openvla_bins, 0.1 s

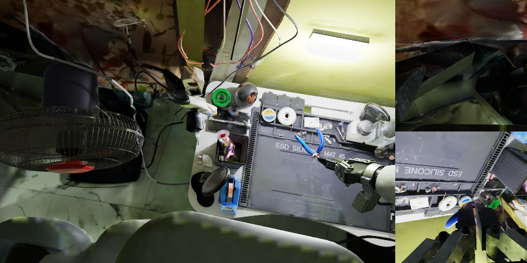R 296 68 837, -49 -20 85, -87 17 -47, 5. L -451 -212 890, 39 -22 89, 74 65 -16, 101. Camera 974, 0 -24 -97

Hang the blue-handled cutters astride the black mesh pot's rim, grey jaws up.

122 123 125 121 123 140 0 128 128 128 128 128 128 255
